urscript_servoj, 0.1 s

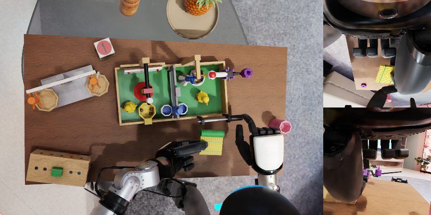R joints 3 -65 16 -15 -42 27 -56, 243 -198 245, 71 7 -70, -70 -6 -71, 34, tips -30 -70 206, -28 -122 215, -11 -72 124, 12 -75 124, 33 -86 130. L joints -42 22 -23 -3 -91 45 29, 180 -89 236, 32 -95 -4, 0 4 -100, 4, tips 3 91 194, 4 112 201, 10 76 122, 32 81 120, 54 87 122. Camera 314 189 1016, -4 -18 -98, 3 -98 18
servoj([0.0544, -1.1257, 0.2734, -0.2626, -0.7381, 0.4729, -0.9759]) # right
rq_move(171) # right
set_thumb([-0.030, -0.070, 0.206]) # right
set_index([-0.028, -0.122, 0.215]) # right
set_middle([-0.011, -0.072, 0.124]) # right
set_ring([0.012, -0.075, 0.124]) # right
set_little([0.033, -0.086, 0.130]) # right
servoj([-0.7373, 0.3780, -0.4061, -0.0500, -1.5810, 0.7884, 0.5044]) # left
rq_move(245) # left
set_thumb([0.003, 0.091, 0.194]) # left
set_index([0.004, 0.112, 0.201]) # left
set_middle([0.010, 0.076, 0.122]) # left
set_ring([0.032, 0.081, 0.120]) # left
set_little([0.054, 0.087, 0.122]) # left

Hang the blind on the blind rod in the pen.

servoj([0.0642, -1.1248, 0.2881, -0.2594, -0.7490, 0.4707, -0.9783]) # right
rq_move(177) # right
servoj([-0.7447, 0.3731, -0.4152, -0.0389, -1.5872, 0.8003, 0.4861]) # left
rq_move(255) # left
